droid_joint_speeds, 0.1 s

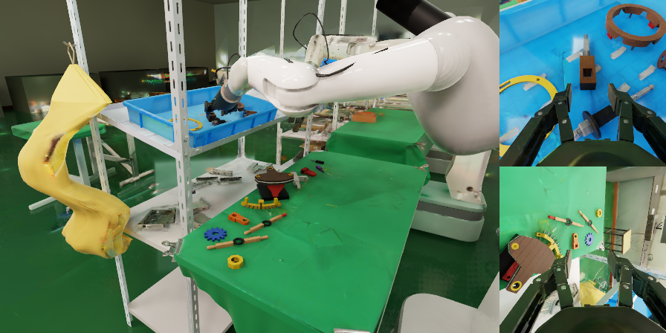R joints 124 -57 -84 40 -43 -94 -78, 408 -27 305, -10 74 -66, 4 67 74, 53. L joints -109 54 68 -70 95 37 -72, 709 50 334, 71 -56 -43, -65 -76 -8, 52. Camera 2 988 551, 47 -81 -35, -86 -51 0

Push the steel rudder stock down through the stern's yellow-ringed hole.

[0.00, 0.00, 0.00, 0.00, 0.00, 0.00, 0.00, 0.46, 0.05, 0.28, 0.01, 0.37, 0.00, -0.11, 0.19, 0.52]
